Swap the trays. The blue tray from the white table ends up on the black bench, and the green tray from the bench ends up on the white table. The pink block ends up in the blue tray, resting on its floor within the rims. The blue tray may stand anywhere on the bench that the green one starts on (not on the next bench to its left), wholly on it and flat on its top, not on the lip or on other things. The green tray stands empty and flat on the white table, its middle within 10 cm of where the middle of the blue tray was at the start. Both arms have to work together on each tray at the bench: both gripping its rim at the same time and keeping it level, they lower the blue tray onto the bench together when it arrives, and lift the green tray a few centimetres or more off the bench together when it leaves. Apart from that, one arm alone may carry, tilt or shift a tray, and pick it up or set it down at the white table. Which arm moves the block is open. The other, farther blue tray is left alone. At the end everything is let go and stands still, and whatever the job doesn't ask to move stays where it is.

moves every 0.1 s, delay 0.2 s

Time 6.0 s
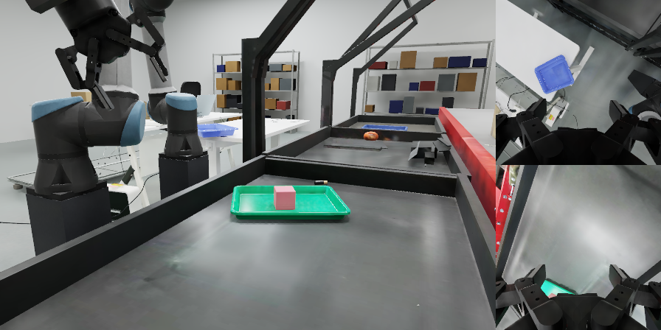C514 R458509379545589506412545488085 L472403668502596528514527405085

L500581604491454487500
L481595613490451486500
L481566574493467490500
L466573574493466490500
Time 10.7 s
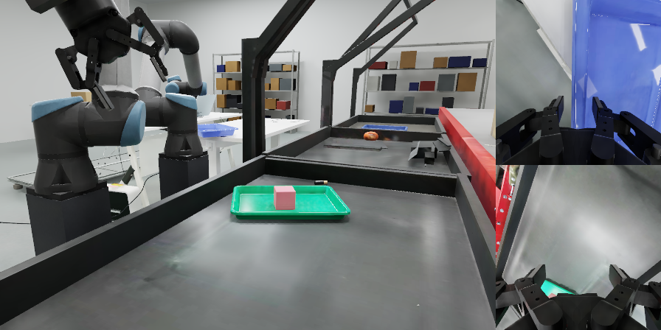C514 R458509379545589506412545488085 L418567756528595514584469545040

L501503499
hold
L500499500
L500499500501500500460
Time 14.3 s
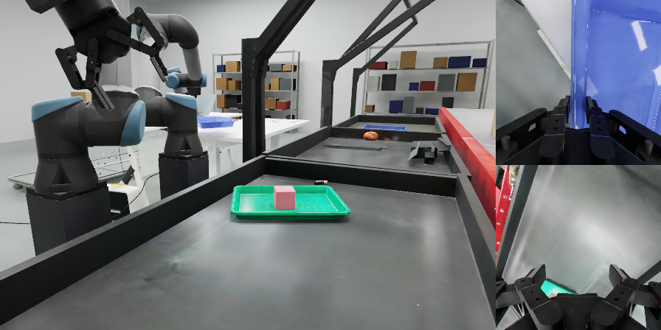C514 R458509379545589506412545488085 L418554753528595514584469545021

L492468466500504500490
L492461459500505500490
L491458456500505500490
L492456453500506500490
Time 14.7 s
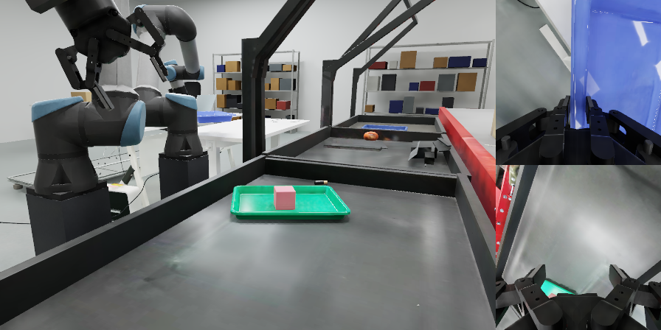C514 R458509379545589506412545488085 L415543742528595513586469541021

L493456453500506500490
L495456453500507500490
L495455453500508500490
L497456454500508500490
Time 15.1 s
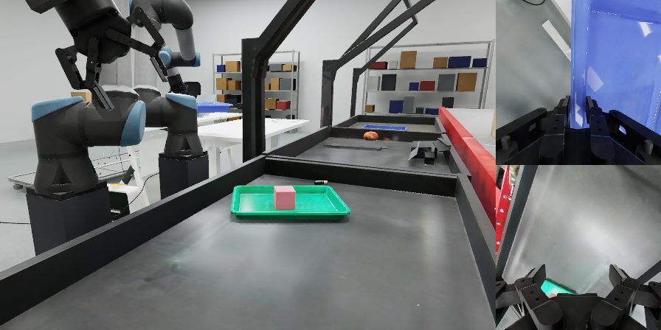C514 R458509379545589506412545488085 L412526725528595511589469534021

L498456453499508500490
L501456453499509499490
L501455453499510499490
L504455454500511499490
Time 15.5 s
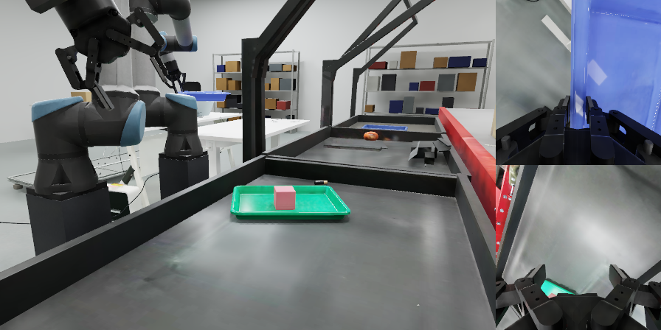C514 R458509379545589506412545488085 L411510708529595508592470525021

L505456454500511500490
L508456454500512500490
L509455455500513500490
L512455455500514500490
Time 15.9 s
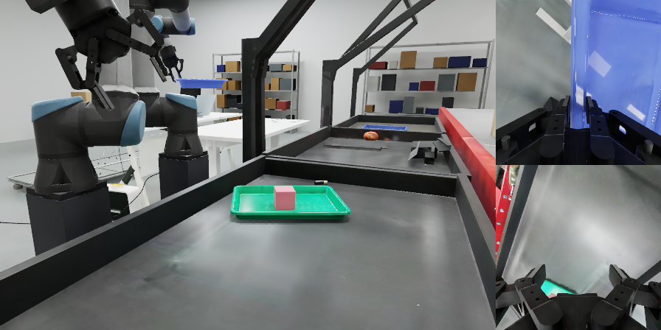C514 R458509379545589506412545488085 L412494692531595503594469512021

L514455456500514500490
L517457456500514500490
L519457457500515500490
L521458457500516500490
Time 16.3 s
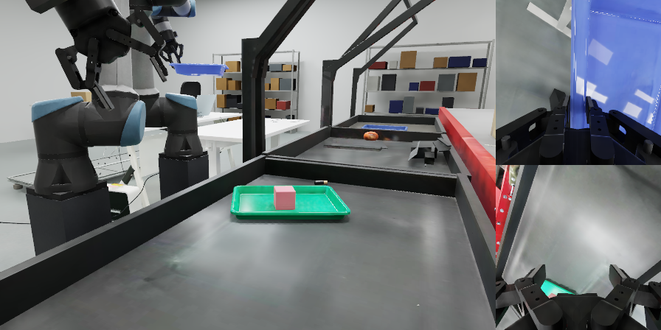C514 R458509379545589506412545488085 L416478675531595498595469496021

L523458457500517500490
L525459458500517500490
L526460458500517500490
L527460458500517500490
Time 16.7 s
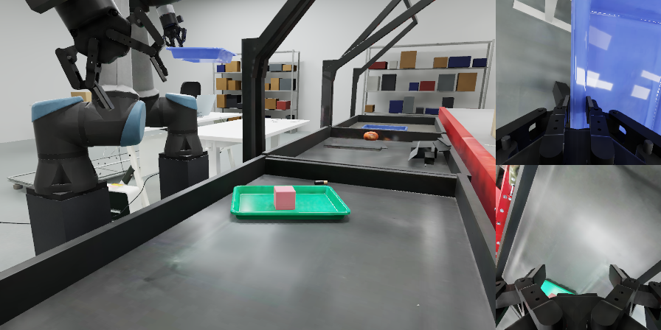C514 R458509379545589506412545488085 L424462659530595492592469477021

L528461458500517500490
L530462459500517500490
L531463459500517500490
L532463459500517500490
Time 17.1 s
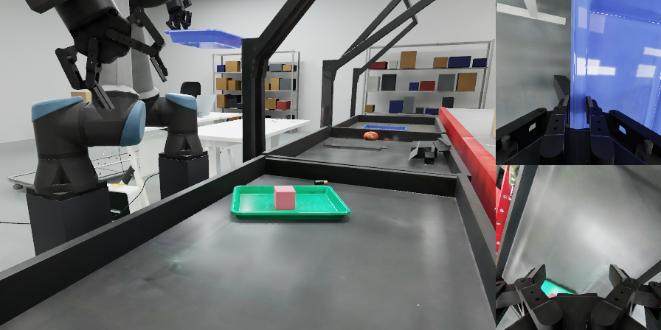C514 R458509379545589506412545488085 L433448644528595486586469459021

L532463459500517500490
L532464459500517500490
L533464459500516500490
L533465459500516500490
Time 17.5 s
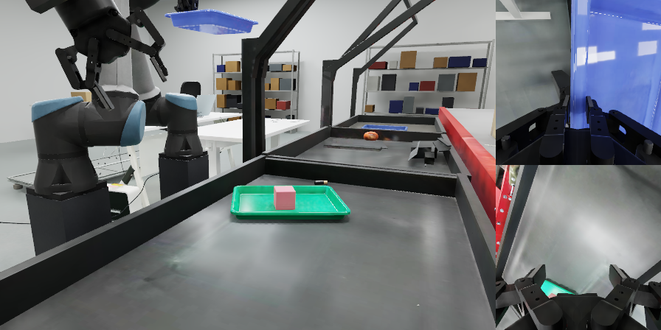C514 R458509379545589506412545488085 L444435629524595481575469442020

L533465460500515500490
L532467461500515500490
L532467462499514500490
L530469463499514500490
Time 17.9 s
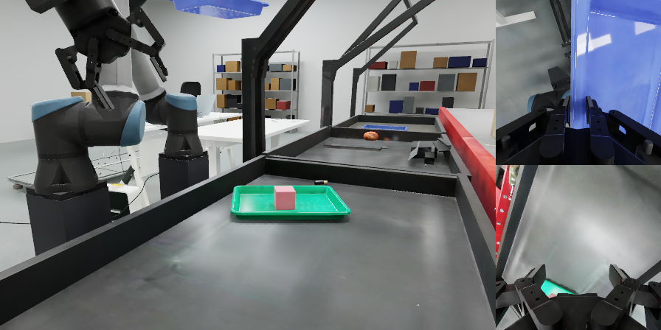C514 R458509379545589506412545488085 L455422614520595477563470428020

L529470463499513500490
L528472465500513500490
L528472465500512500490
L528472466500512501490
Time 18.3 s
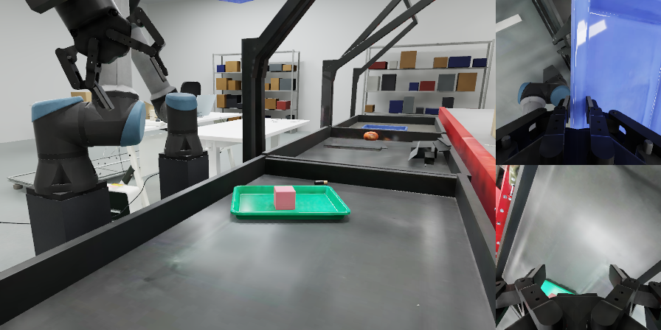C514 R458509379545589506412545488085 L465411601517595474550469419020

L529472464500512501490
L530471463500512501490
L531470460500512501490
L529471462500511501490
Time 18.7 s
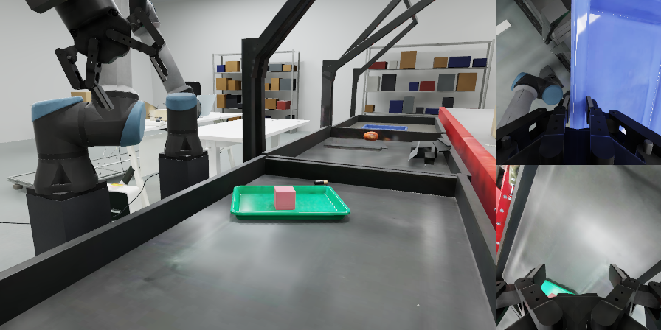C514 R458509379545589506412545488085 L474401588513595472538469413020

L527473464500511501490
L522480472500509500490
L518484477500507501490
L511493487501503501490
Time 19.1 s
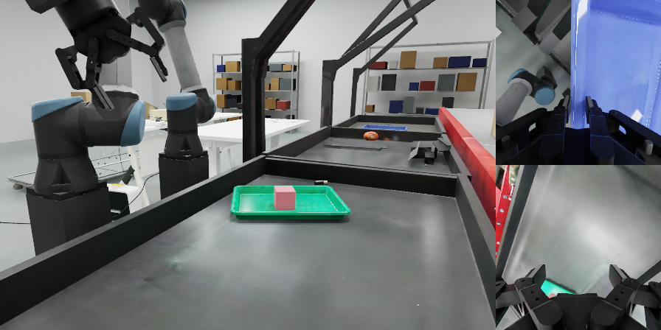C514 R458509379545589506412545488085 L482391577509595470527469409020

L506497493
L503501498
L502501498
L502501498
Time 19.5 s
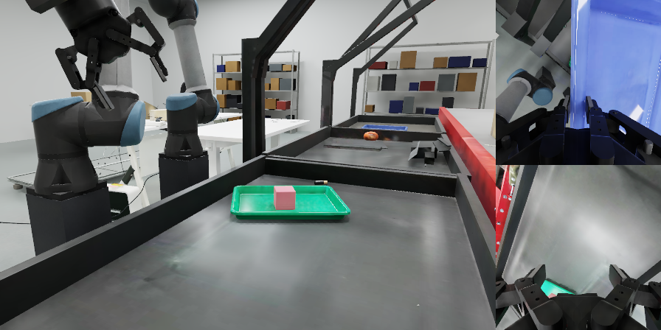C514 R458509379545589506412545488085 L485388573508595470524469408020

L502501499
L502500499
hold
hold
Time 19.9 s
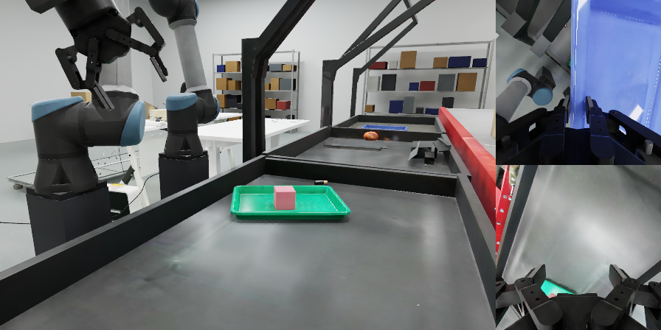C514 R458509379545589506412545488085 L485388572508595471524470408020

hold
hold
L504501497499501500490
L513505489499504500490
L526511475499509500490
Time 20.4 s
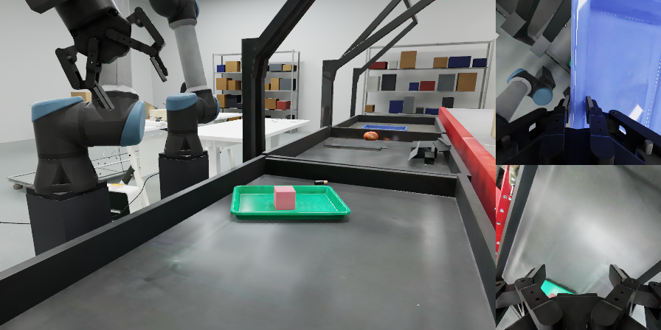C514 R458509379545589506412545488085 L486388572507595470523469408020

L538519459499513500490
L546527444498517500490
L548537431498520500490
L546547421497523500490
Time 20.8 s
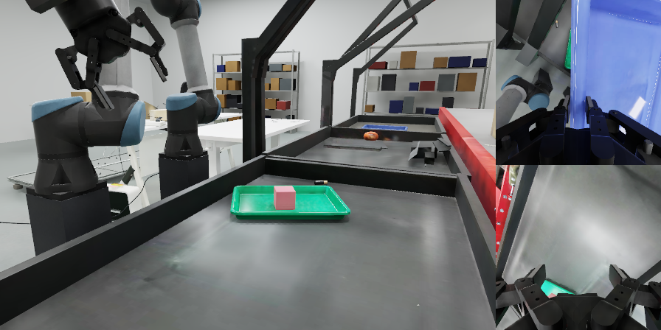C514 R458509379545589506412545488085 L497394560503595468510468406020

L540558412497525500490
L531567407497526501490
L519575405497526501490
L506581408497526501490
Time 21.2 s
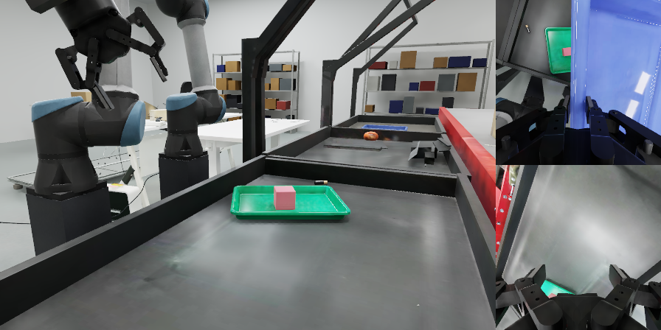C514 R458509379545589506412545488085 L511411534495594466486465407020

L494584414496525501490
L484583423496524501490
L477578435497522501490
L473571447497520501490
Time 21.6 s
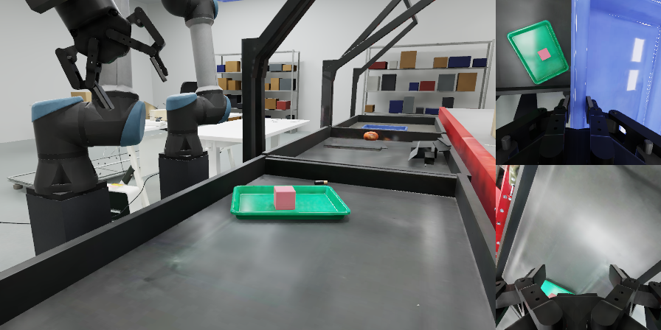C514 R458509379545589506412545488085 L512443498481592465456461419020

L474560460498516501490
L478546472498512501485
L485528484499507500494
L492513492500504500500
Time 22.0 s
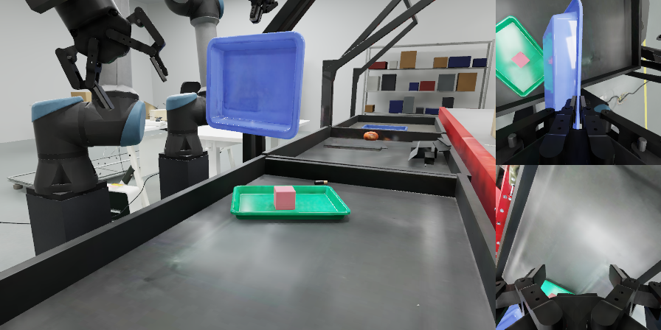C514 R458509379545589506412545488085 L503466483474591467440458432001

L497504498
hold
hold
hold
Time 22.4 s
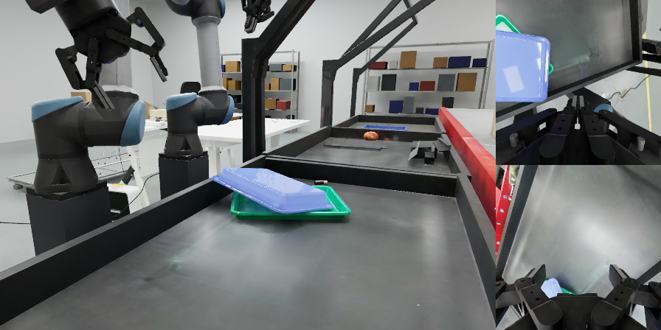C514 R458509379545589506412545488085 L501469481473591468438458434001

hold
R506505506500498500500
R524519524501493499500
R547538552503486499500
R563555583504480498500
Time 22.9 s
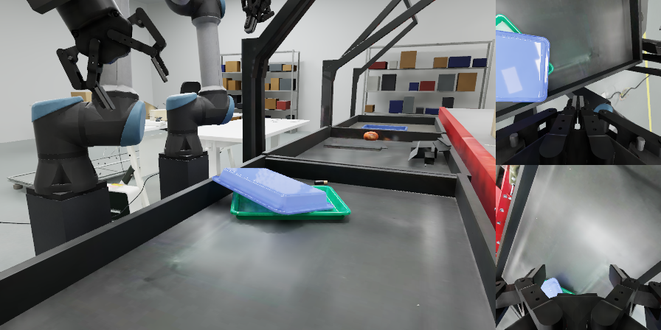C514 R460511381545589507412545486085 L501469481473591468438458434001

R565564610505476499500
R555567629505474499500
R531544588504482500500
R517540589504483499500
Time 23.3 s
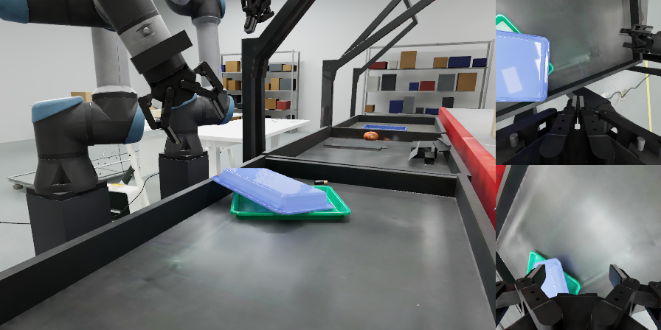C514 R483532416542588524420548465085 L501469481472591468438458434001

R507537589504484500500
R504544608505481500500
R498527570503487501500
R497513532502494500500
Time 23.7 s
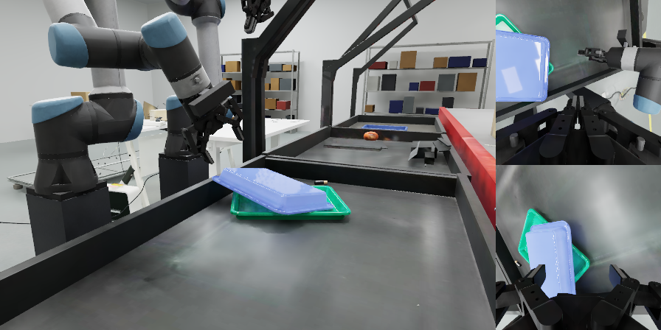C514 R488546449536586536429550450085 L501469481472591468438458434001

R498504509
R499502501
hold
hold
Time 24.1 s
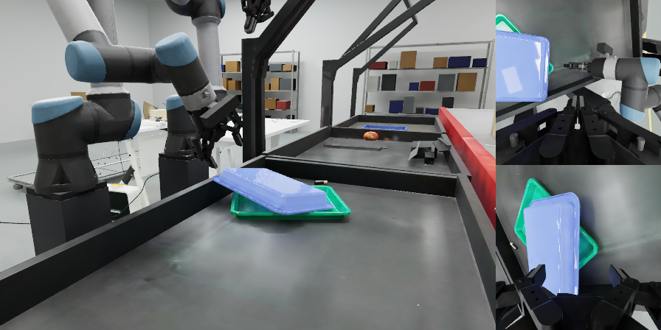C514 R488549457534585539432551447085 L501469481472591468438458434001

hold
R501504500
R504511501502500498500
R508522502505500495500
R511532505508501492500
R511538507510501490500
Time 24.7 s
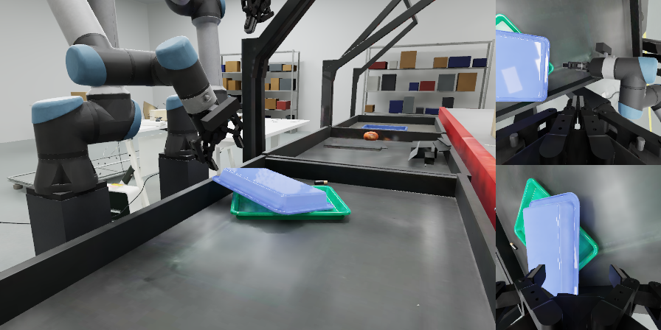C514 R489553458536584541433554448085 L501469481472591468438458434001

R509539510512502489500
R506537513512502488500
R503532516512502488500
R499526518511502487500
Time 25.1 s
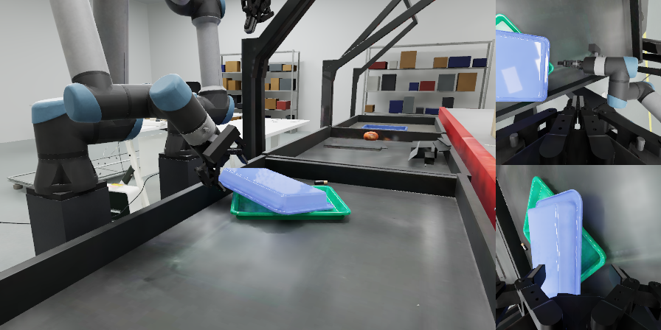C514 R492566461548572551441569458085 L501469481472591468438458434001

R497518517510503488500
R496512515508503489500
R496506512506502492500
R497503507504501495500
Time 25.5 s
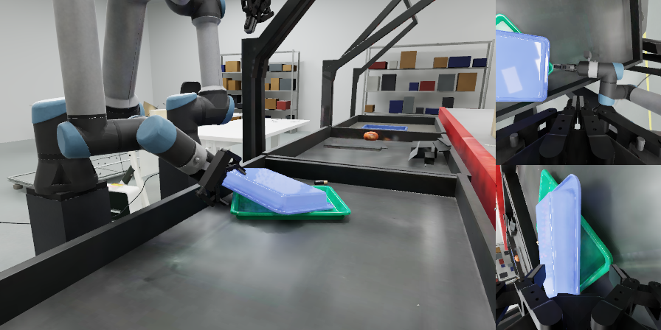C514 R492574467559557557452582469085 L501469481472591468438458434001

R498501503
hold
hold
hold
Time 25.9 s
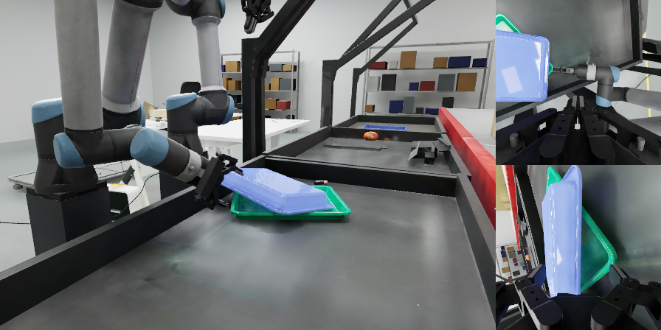C514 R491574469562552559455585472085 L501469481472591468438458434001

hold
R503503502500500500460 L500500500500500500540
R505505505500500500460 L500500500500500500540
R506505507500500500460 L500500500500500500540
R506504506500500500460 L500500500500500500540
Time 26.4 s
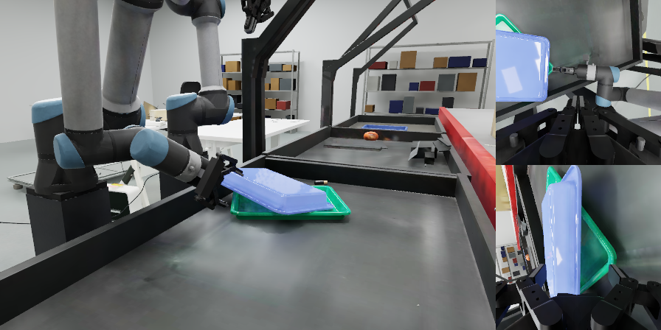C514 R492575470562552558455585472068 L501469481472591468438458434013

R506504506500500499472 L500500500500500500540
R506504505501500499485 L500500500500500500540
R505504505 L500500500500500500537
R505503504 L500500500500500500526
